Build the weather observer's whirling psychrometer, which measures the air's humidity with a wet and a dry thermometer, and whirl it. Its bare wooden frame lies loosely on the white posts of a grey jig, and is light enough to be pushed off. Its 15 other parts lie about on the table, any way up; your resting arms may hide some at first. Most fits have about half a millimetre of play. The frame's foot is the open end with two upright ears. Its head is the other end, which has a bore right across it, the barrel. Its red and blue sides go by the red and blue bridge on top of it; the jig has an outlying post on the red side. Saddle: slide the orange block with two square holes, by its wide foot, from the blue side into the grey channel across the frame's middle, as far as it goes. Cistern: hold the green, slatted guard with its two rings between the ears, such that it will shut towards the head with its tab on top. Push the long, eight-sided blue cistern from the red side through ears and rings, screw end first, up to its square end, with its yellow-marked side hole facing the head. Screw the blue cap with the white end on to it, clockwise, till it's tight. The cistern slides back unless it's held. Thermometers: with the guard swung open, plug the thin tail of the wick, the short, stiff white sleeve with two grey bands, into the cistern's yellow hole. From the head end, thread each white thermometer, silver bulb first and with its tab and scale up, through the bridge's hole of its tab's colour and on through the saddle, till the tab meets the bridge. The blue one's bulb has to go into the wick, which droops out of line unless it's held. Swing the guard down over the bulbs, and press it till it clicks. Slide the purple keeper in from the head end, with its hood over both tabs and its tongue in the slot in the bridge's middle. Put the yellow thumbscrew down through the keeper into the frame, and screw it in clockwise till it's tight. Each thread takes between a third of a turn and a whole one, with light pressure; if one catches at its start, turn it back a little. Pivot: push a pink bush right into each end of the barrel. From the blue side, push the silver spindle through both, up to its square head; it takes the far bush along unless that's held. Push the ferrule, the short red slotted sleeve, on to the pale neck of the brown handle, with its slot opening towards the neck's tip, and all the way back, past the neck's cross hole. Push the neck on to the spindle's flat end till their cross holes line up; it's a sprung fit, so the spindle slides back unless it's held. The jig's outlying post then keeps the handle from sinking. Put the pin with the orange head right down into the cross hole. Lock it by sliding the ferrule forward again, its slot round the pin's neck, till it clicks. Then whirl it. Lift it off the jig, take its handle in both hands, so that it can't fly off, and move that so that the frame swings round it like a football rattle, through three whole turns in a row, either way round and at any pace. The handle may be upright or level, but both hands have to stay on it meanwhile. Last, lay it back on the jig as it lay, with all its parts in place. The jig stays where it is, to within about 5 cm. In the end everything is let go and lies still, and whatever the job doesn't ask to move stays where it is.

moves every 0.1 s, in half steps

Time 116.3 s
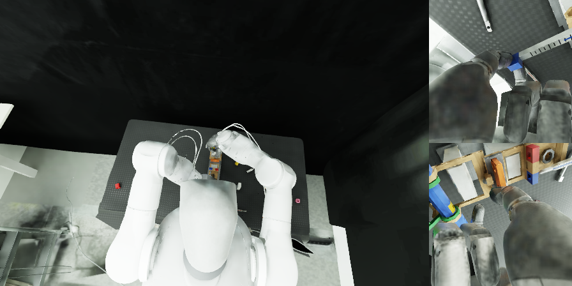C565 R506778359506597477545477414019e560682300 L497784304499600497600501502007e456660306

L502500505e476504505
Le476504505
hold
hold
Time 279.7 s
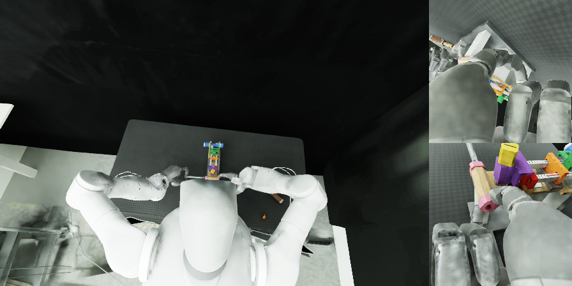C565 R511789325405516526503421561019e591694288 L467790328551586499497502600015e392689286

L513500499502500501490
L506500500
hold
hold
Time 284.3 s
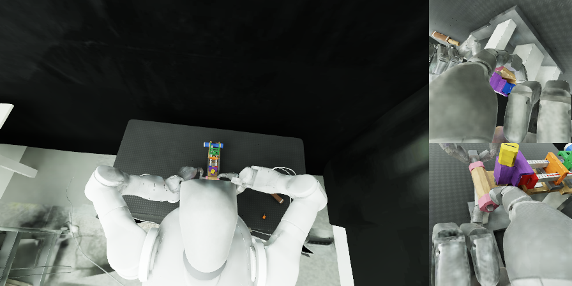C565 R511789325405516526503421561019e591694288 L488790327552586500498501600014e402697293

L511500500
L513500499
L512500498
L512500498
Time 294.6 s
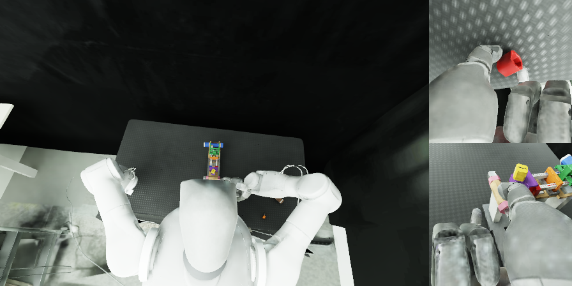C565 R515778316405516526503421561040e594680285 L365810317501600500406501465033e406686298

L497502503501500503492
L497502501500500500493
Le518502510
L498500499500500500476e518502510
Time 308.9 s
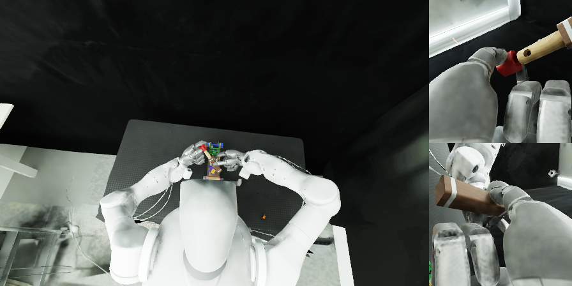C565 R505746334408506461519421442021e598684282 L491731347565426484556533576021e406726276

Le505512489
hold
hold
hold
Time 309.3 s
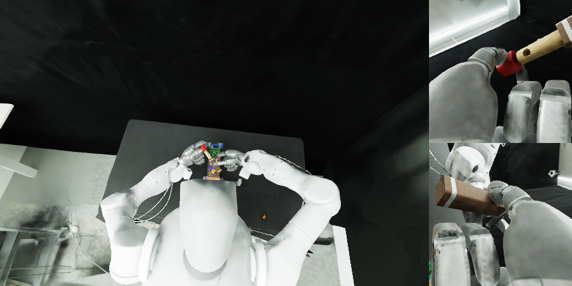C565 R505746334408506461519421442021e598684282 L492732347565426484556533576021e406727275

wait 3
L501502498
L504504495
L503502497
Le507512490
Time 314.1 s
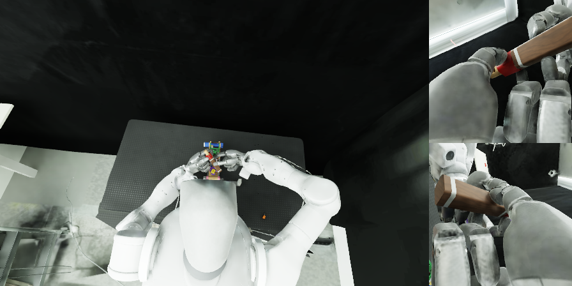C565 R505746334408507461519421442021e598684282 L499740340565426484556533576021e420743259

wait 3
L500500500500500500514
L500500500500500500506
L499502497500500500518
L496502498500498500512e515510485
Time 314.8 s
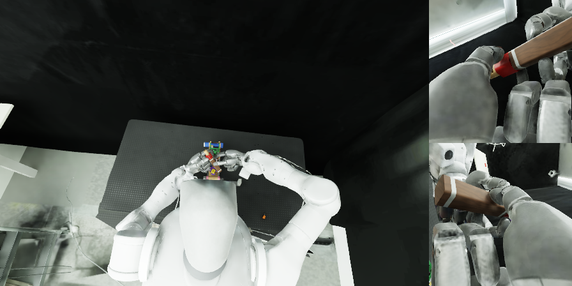C565 R505746334408506461519421442021e598684282 L499740339565426484556533576031e421743258

L498502499500498500507e519512482
hold
hold
hold
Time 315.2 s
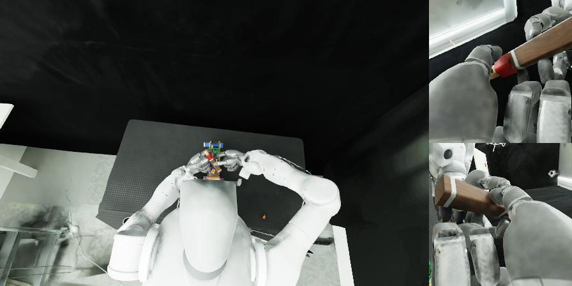C565 R505746334408506461519421442021e599684282 L499741339565426484556533576035e422745256

hold
R510508498508500492490 L479512509
R518518494513498486490 L463524517
R531530494520496478490 L478532517514500519484
R541540491526494470490 L498538510525500539484
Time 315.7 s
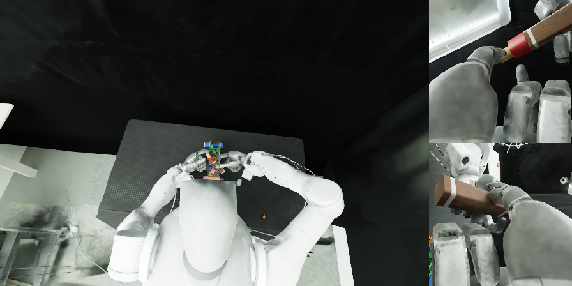C565 R509751332411523461510426433021e600682280 L495746341572434479553534578024e421743259

R550546491530494465490 L515540506533498551493
R555550488534492460490 L525542502537496557500e486490513
R556552487537492459490 L529538499539498558500e483490510
R555552488537492459490 L531540498538498559500
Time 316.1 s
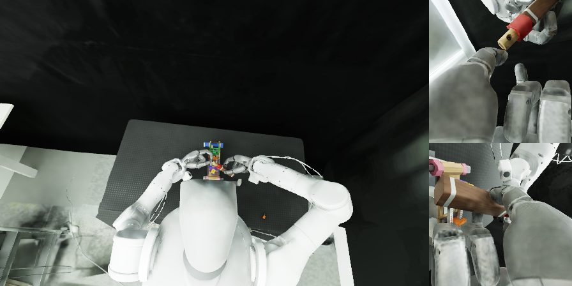C565 R521763329425557467495445417021e603678277 L501756341592478468538530588019e417740263

R555552488534492460490 L530538500538496559500
R555552488534492460490 L530540500539498558500
R555552488537494459490 L530540500539498558500
R555552488537494459490 L530538500539498558500
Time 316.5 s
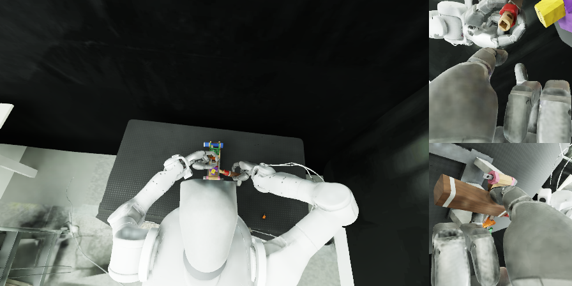C565 R533775327449584483487472405021e603675276 L508765340591529471525517595019e413737266

R554552486536492461490 L531538498536498559500e482476527
R554552486534492460490 L533538499537496557500e489476532
R534550491526494470490 L530538500539498558500
R514548493517494479490 L533538499539498558500
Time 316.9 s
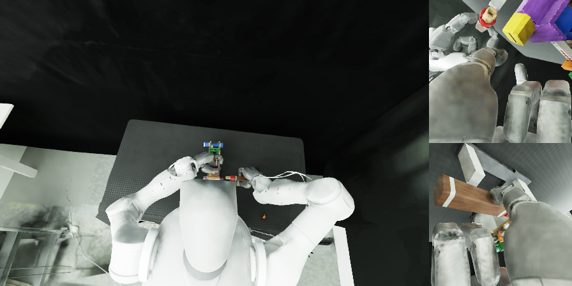C565 R542786324472596501488498401020e599674280 L515774340568572487520500598019e412733272

R502538496509496489490e464512535 L529528499532498548500
R492526499e471510527 L525522498525500539500
R494512500 L513512499514500519500
R498504499 L506500500
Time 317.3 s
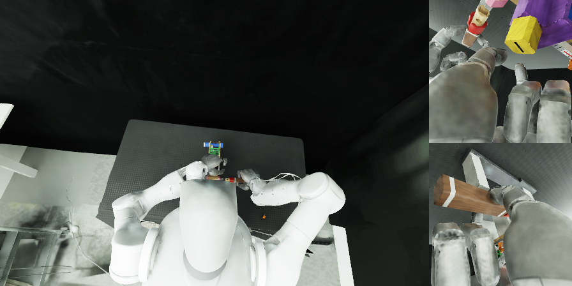C565 R541790324475597503489500401020e594677285 L519778339550586499520490597019e415733275

hold
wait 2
R497500501500502500490
R495500502502504501490
R497500503
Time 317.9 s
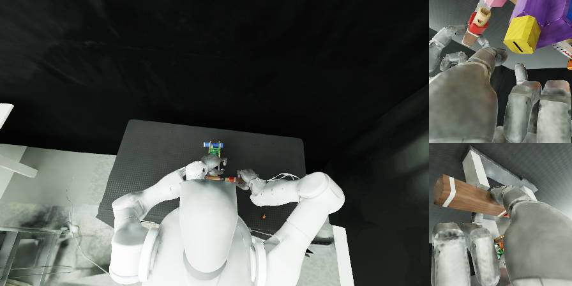C565 R541790324475597504488501401020e594677285 L519778340551586499520490597019e415733275

hold
hold
hold
R496500500
R492502499498500499490
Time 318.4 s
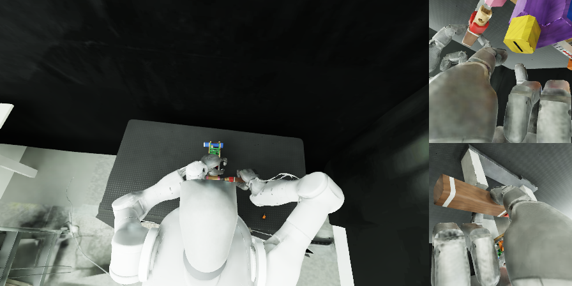C565 R540790325475597504488501401020e594677285 L519778340551586499520489597019e415733275

R494502498
hold
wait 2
R496500500
R493500501
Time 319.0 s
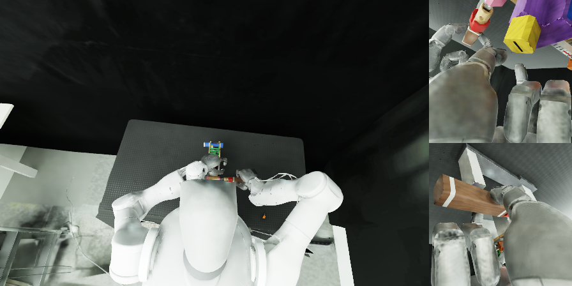C565 R539790325475597504488501401020e593677286 L519778340551586499520489597019e415733275

R491500501
R491500501
R489500500e479494513
R490500498e477492514
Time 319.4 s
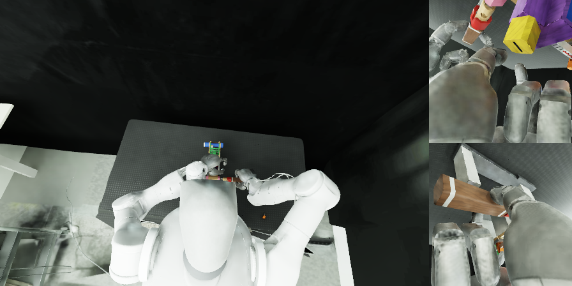C565 R537791324476597503487500401020e591677287 L519778340551586499520489597019e415733275

R494498500
hold
hold
hold
hold
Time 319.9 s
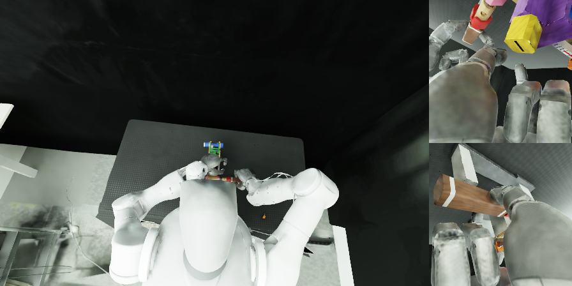C565 R537790324476597503488500401020e590676288 L519778340551586499520489597019e415733275

L491480496498498499511
L483462495497498497511
L459450489494494493506
L441440481493492491500
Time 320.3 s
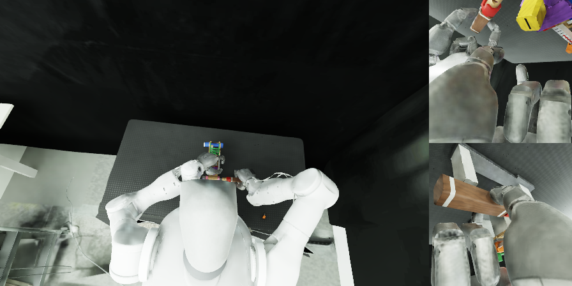C565 R537790324476597503488500401020e590676288 L514768338555584498517491598028e408731272

L412464472489488485500
L393488466484484480500
L393532466485486483500
L401566467487488484500e439458448
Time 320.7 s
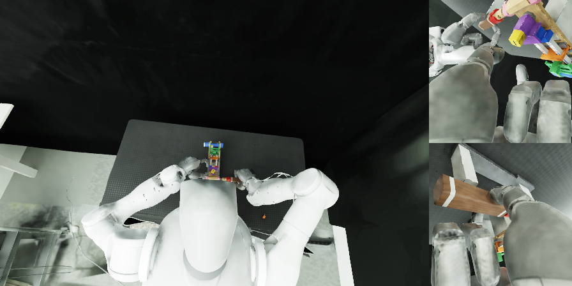C565 R537790324476597503488500401020e590676288 L493769331566575496507499600028e393725260

L425588473488490486500e466476468
L442596482491492492500
L481566488495496496500
L511536494
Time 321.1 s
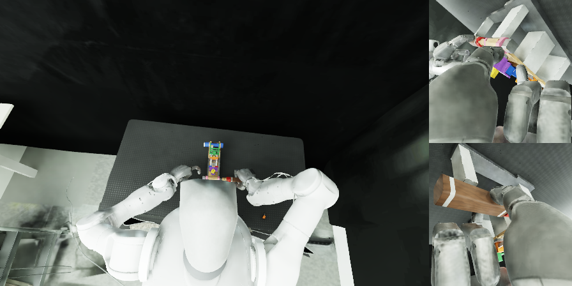C565 R537790324476597503488500401020e590676288 L485785328570571496502504600028e391724255

L513514499
L504504500
hold
hold
L507508499
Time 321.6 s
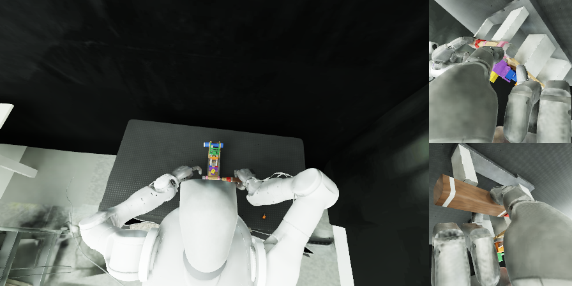C565 R537790324476597503488500401020e590676288 L486787327570571496502504600028e392725256

L516516498498500499500
L520518500
L520518500
L512510498
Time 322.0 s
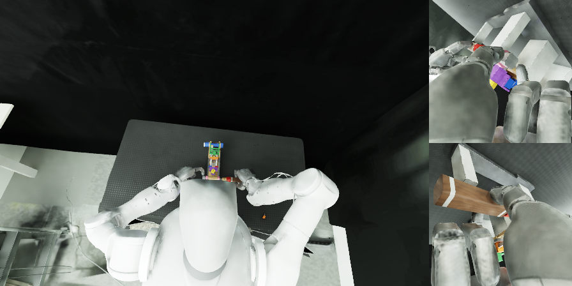C565 R537790324476597503488500401020e590676288 L490790327571570495502504600028e395728256

hold
hold
hold
L499500502497498501491
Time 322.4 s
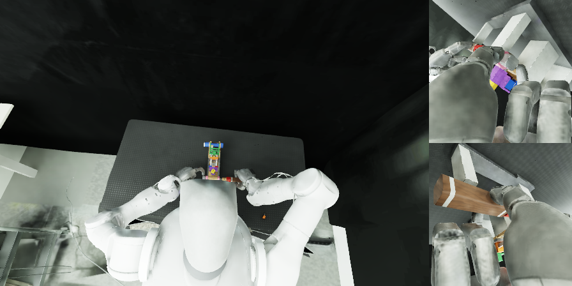C565 R537790324476597503488500401020e590676288 L490790327571571495502505600027e395728256

L504500502498500499491
L504498502500500500492
hold
L502500501500500500483
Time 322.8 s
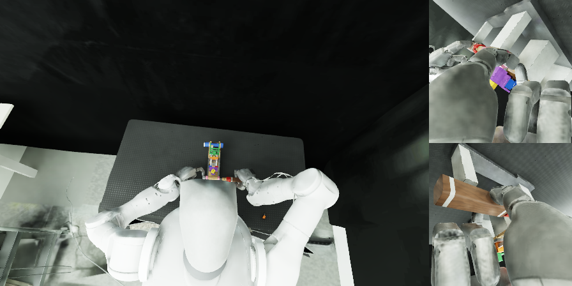C565 R537790324475597503488500401020e590676288 L490790328571570495502505600016e396728257

L500500500500500500484
L501500498498500499488
L500500500498500499488
L500500500500500500488
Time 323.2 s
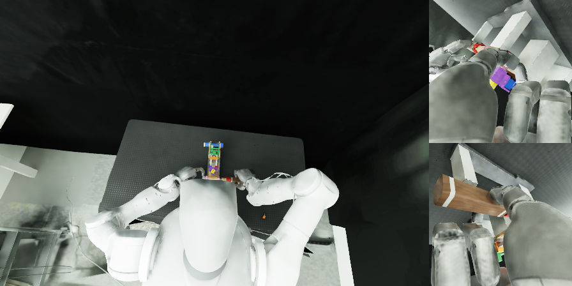C565 R537790324475597503488500401020e590676288 L490790328571570495502505600015e396728257

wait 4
R496500500 L504500500
R494500500 L507500499
R496500500 L510500498
R496500500 L510500498
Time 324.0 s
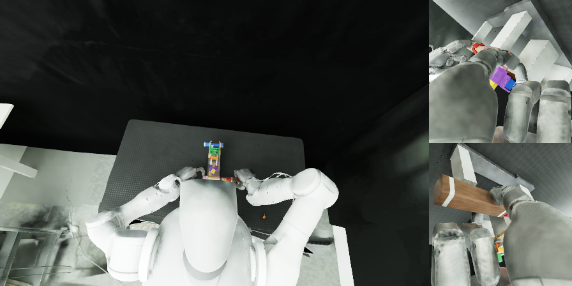C565 R537790324476597503487500401020e589676288 L491790328571570496501505600015e396729257

R496500500e489496506 L508500497
Re489496506
hold
hold
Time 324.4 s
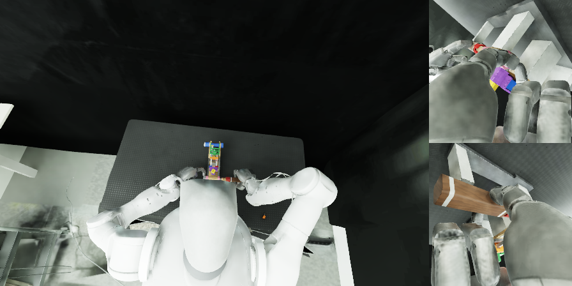C565 R536790324475597503488500401020e588676289 L492790327571570495501505600015e396729257

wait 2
R496500500
R492500499
R491500501
R491500501
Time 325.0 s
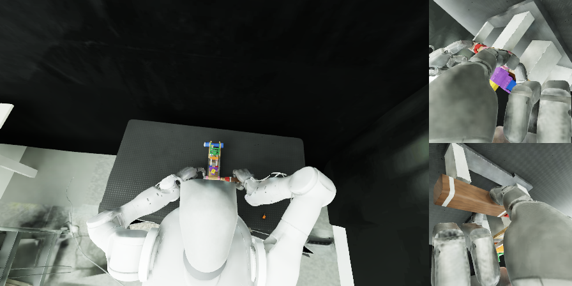C565 R535790324476597503488500401020e587676290 L492790327571570495502505600015e396729257

R489500500e481494509
R489498500e477494512
R491498501
hold
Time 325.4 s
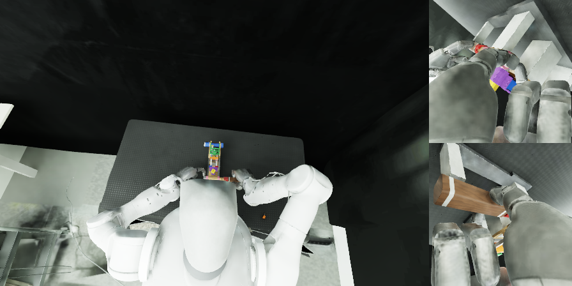C565 R533790324476597503487500401020e584675291 L492790327571570495502505600015e397729257

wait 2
R496500500 L502500501
R493500501 L506500500
R494500500 L504500500
R494498498
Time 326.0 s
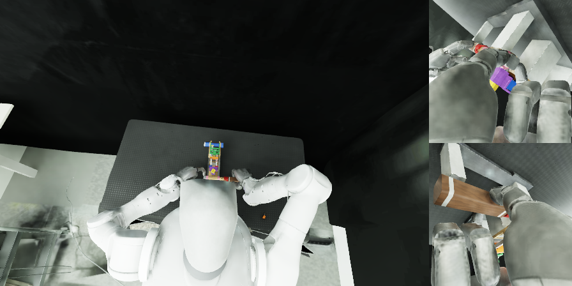C565 R533791325476597504486500401020e584675291 L492790328571571496501505600014e397729257

R494498500
R494498500
R496498500
R494498500
R494498498
R494498498
R494500500
R494500500
R494498500
R494498500
R494498500
R494498498
R494498498
R496498498 L501500498
R500498500 L498500499
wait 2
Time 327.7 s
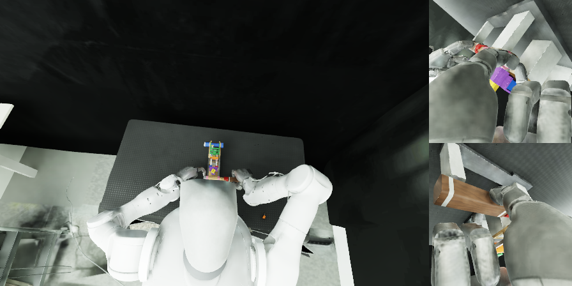C565 R533790325476597503487500401020e584675291 L492790328571570495502505600014e397729257

hold
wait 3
R498500499500500500514 L500500500500500500514
R500500500500502500507 L500500500500500500506
R503500499500502500525 L496500498500500500522
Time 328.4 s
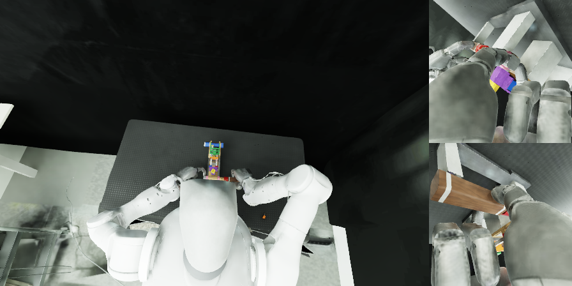C565 R533790325475597504487501401028e584675291 L492790327571570495502505600022e397729257

R510500498499502497518 L494502500500500500517
R510500498499502497510 L492502499500500500509
R507500499 L494502500
R505502498 L497500503
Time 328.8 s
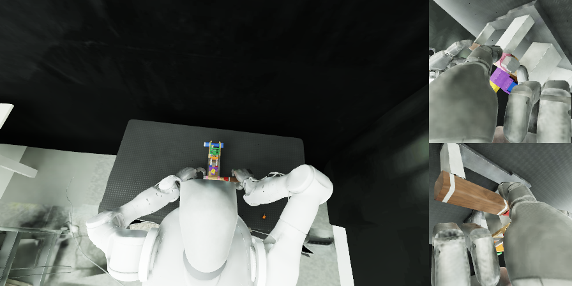C565 R534790324476597504487501401041e584674291 L491790327571570494503505600033e396729257

R504502500
R504502500
R503502499
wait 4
R507478499 L484486502
R512456498 L469470502
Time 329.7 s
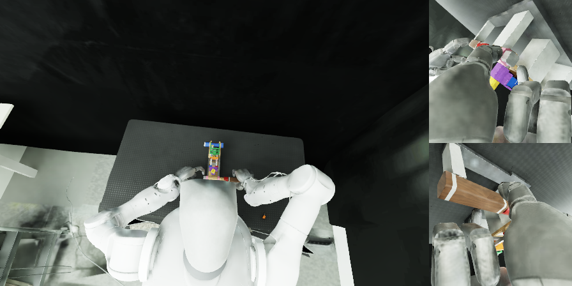C565 R535787324476597503487500401041e586672289 L489788327571570495502505600033e394727256

R529464482502484501484 L461464501
R545482460503466499484 L461464499
R556500445501456498493 L477480499
R561512439501450498500 L494496500
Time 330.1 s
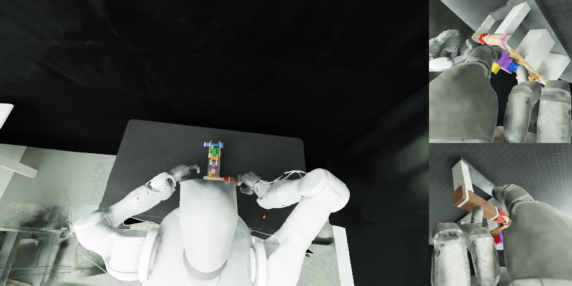C565 R545785314477597497514501401026e592666284 L483782328571570495502505600033e389722255

R562518435501448498500
R562520435501448498500e539508469
R560520434501448498500e545514465
R563520433502448496500
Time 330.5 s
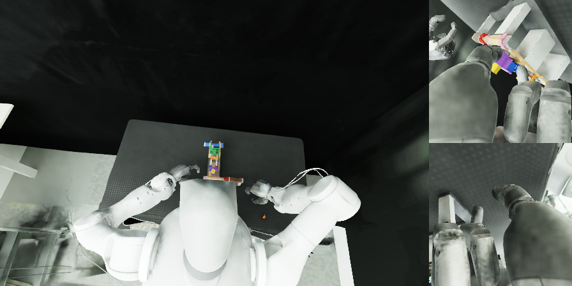C565 R558789300482598490551500414026e599667278 L483782328571570495502505600033e389722255

R560520434502448496500
R560520434501448498500e534518471
R560520434501446498500e545522460
R560520434501448498500
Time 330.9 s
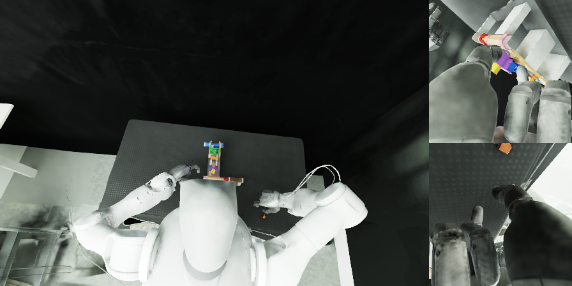C565 R571793286489598485581500442026e604670273 L483782327571570495502505600033e389722255

R548516444499458497500
R538514455499468497500e529516467
R520506478500482500500e529512467
R506502496
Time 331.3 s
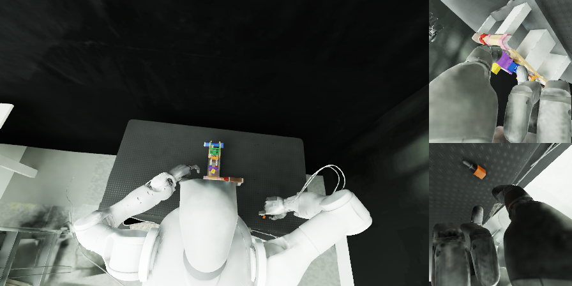C565 R578796279494598482591499458026e608673269 L483782327571570495502505600033e389722255

hold
hold
hold
R500520500
R500542500
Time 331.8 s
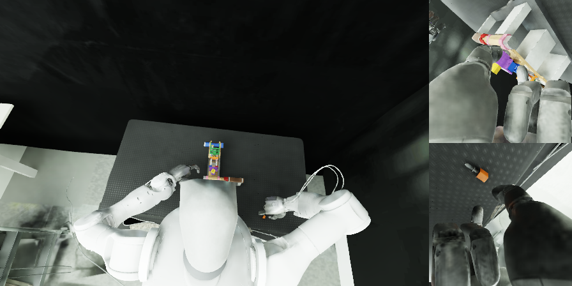C565 R578798279493598483591499459026e608676270 L483782327571570495502505600033e389722255

R500548496e517552485
R500546496e519550480
R502538494
R500528494
